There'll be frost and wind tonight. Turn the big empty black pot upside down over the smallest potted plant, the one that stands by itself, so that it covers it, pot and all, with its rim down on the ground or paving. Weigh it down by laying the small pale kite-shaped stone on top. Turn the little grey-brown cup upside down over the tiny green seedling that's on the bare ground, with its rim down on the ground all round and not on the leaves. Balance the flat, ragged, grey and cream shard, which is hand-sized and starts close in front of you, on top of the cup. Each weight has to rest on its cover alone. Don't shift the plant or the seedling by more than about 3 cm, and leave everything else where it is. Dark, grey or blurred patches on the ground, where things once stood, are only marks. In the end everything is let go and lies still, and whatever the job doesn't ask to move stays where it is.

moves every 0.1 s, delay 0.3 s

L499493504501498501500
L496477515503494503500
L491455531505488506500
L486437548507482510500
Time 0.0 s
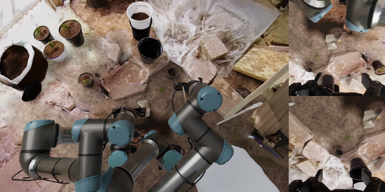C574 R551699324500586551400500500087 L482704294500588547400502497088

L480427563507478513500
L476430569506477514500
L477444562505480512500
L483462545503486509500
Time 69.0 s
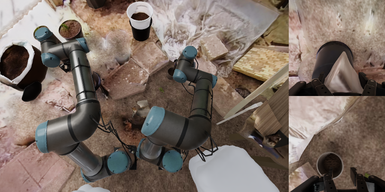C574 R550779373489599505495505400043 L391751369519598490572493570077

hold
hold
hold
hold
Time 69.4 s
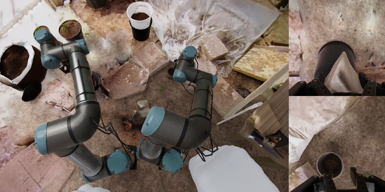C574 R550779373489599505495505400043 L390751367519598491572493569077

hold
L500506501
L500512501
L500517501
L500520500
L500520500
L500517500
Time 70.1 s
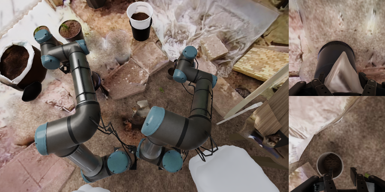C574 R550779373489599505495505400043 L390752367519598491572493569077

L500514500
L500510500499500499514
L500507500499500499511
L500505500499500499511
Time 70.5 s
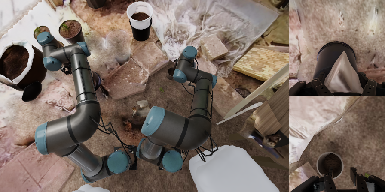C574 R550779373489599505495505400043 L390756367518598491572493569077

L501504500499500500511
L501503500500500500510
L500503500
L499497501
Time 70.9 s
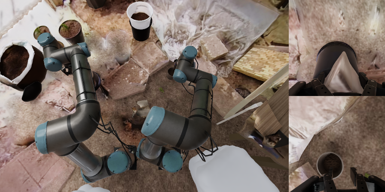C574 R550779373489599505495505400043 L390758367519598491572493569083

L497491503
L495479506500500502500
L492468509501500503500
L490454510503500506500
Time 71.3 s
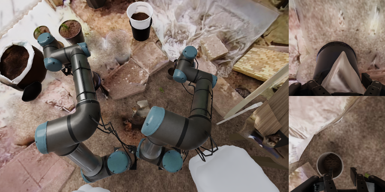C574 R550779373489599505495505400043 L390758367519598491572493569088

L489443512505500509500
L492433509506500511500
L494423507507500513500
L497439504506500510500
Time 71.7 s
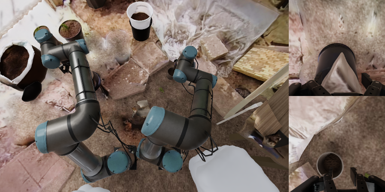C574 R550779373489599505495505400043 L388752369517598491572494569088

L498456502504500507500
L499473500502500504500
L500485500
L500491500
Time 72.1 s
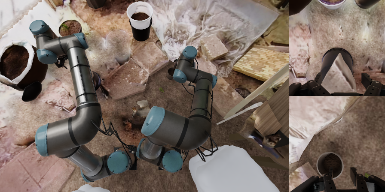C574 R550779373489599505495505400043 L387736371508600496572497569088

L501494500
L501496500
L501498500
hold
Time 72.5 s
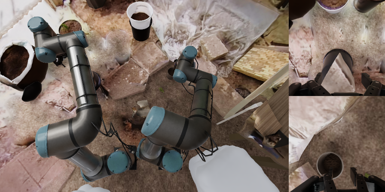C574 R550779373489599505495505400043 L386732371505600497572499569088

hold
hold
hold
R500506499
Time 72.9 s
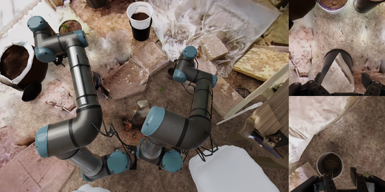C574 R550779373489599505495505400043 L387731371505600497572499569088

R499512499
R499517499
R498522498
R498520498
R498521498
R497522498
R497523498
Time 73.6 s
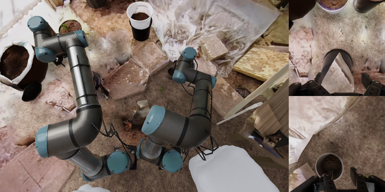C574 R550782373489599505495505400043 L387731371505600497572499569088

R497521498
R498518498500500499460
R498515498500500499460
R499511499500500499460
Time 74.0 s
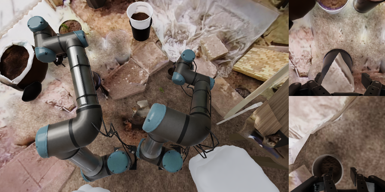C574 R550787372489599505495505400043 L387731371505600497572498569088

R499507499
R499504499500500500468
R499503499500500500482
R499502499500500500493
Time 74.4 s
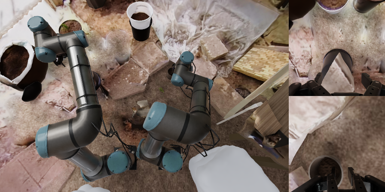C574 R549791372490599505495505400025 L387731371505600497572498569088

R499502499500500500493
R499496498499501502493
R498490496497501503493
R498484495496502504493
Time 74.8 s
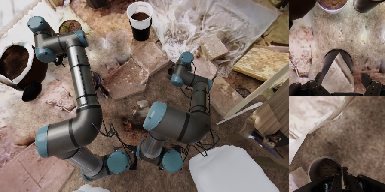C574 R549791372490599506495505400007 L387731371505600497572499569088

R498479495496502505493
R499477496497502505493
R498477494495504507493
R497477493492505510493
R496477491490506512493
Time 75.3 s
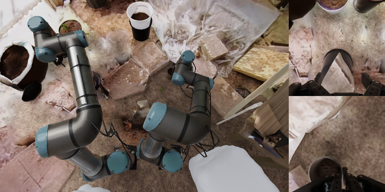C574 R549788371487599503494502400007 L387731371505600497572499569088

R496480492491505511493
R495480492491505512493
R493481491491505512493
R492481490490506513493
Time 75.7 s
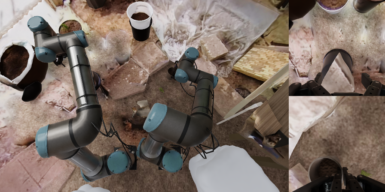C574 R548783369480598498491496401007 L387731371505600497572499569088

R492482490490505512493
R491482490490506512493
R490482490490505512493
R489481489490506513493
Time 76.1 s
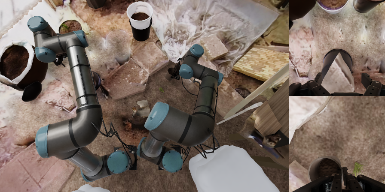C574 R546778367470595491487487402007 L387731371505600497572499569088

R489481489490506513493
R488481489490506513493
R488481490490506512493
R487481490490505512493
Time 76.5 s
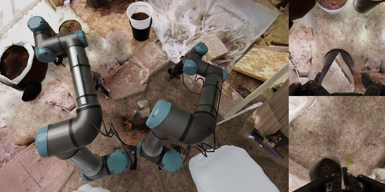C574 R544774364460590485485477404007 L387731371505600497572499569088

R487481490490505512493
R490485492493504510493
R490485492493504510493
R489485493492505510493
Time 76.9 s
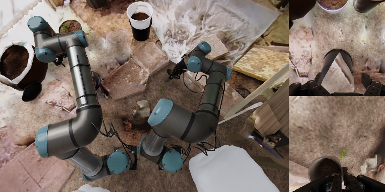C574 R541770361450584479483467407007 L387731371505600497572499569088

R488483492491505511493
R486482492491505512493
R489486494493504509493
R489485494492504510493 L500499499
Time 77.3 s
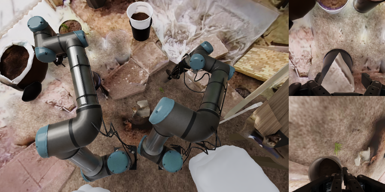C574 R538766359442578476483460410007 L387731371505600497572499569088

R488485494492505510493
R487483494491505511493 L500498499
R486482494491505512493 L500498499
R485481495490506512493 L501496499
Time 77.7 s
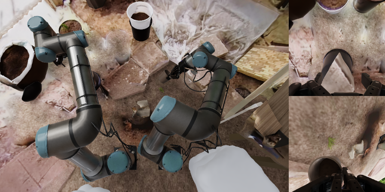C574 R535762357435571473484452414007 L387731371505600497572499569088

R485481495490506513493 L501495499
R485480496490506513493 L502494499
R485481497490506513493 L502493499
R486481498490506513493 L503492499
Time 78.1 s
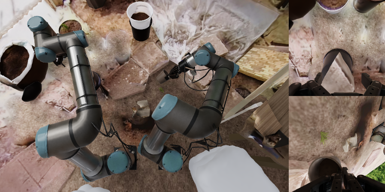C574 R532758356428562470485444419007 L387731371505600497572499569088

R486480500489506513493 L503492499
R485480501489506514493 L504491499
R487481501490505512493 L504491499
R487481502490505513493 L504491499
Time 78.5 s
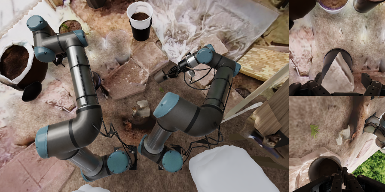C574 R528753354420551469488435425007 L387730371505600497572499569088

R488480503490506513493 L504490498
R488479504489506514493 L505490498
R489482504490506512493 L504491499
R490482504490505512493 L504491499
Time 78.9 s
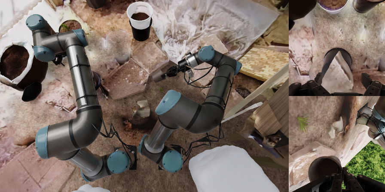C574 R525749354414540469492428431007 L388728370505600497572499569088

R491483504490505512493 L504491499
R492483504491505512493 L504491499
R493484504491505512493 L504491499
R495487503493504509493 L504493499
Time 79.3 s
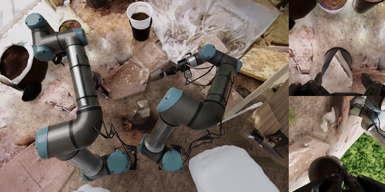C574 R522744355409528470497421438007 L388726370505600497572499569088

R496488503493504509493 L503494499
R497488503493504508493 L503494499
R497488503493504508493 L503495500
R498489503494504508493 L503495500
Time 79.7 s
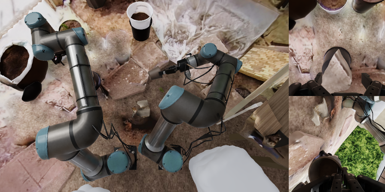C574 R520740356406517472502417444007 L389724370505600497572499569088

R498490503494504508493 L502495500
R498491503495503507493 L502496500
R499491503495503506493 L502496500
R499492502495503506493 L502497500
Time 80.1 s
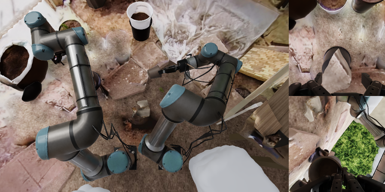C574 R519737356404509474506414449007 L390723369505600497572499569088

R500493502496503505493 L502497500
R500494502496502505493 L502497500
R500494502497502504493 L502498500
R501495502497502504493 L502498500
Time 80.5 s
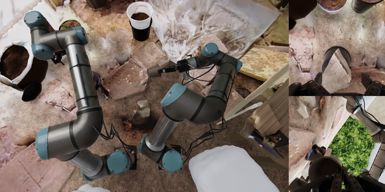C574 R518735357403503476509412453007 L390722369505600497572499569088

R501495502497502504493 L501498500
R501495502497502504493
R501496502497502504493
R501496502497501503493
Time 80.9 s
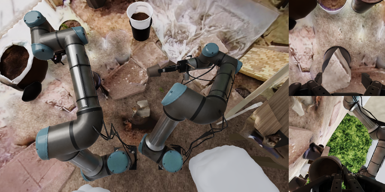C574 R518734357403498478512411455007 L390722369505600497572499569088

R501496502497501503493 L501499500
R501496502497501503493
R501496502498502503493
R501495501498502503493
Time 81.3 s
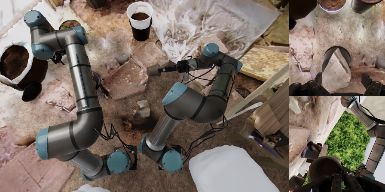C574 R518733357402495479514411457007 L390721369505600497572499569088

R501495501498502503493
R500497501498501503493
hold
hold
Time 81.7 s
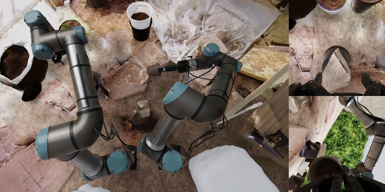C574 R518731358402492480515410459007 L390721369505600497572499569088

hold
hold
L501501501
L505504506502500499500
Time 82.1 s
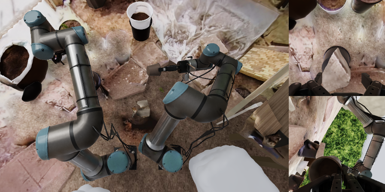C574 R518731358402490481517410460007 L390721369505600497572499569088

L512508513504501497500
L520514522507502495500
L530519531510503493500
L539524539513504491500
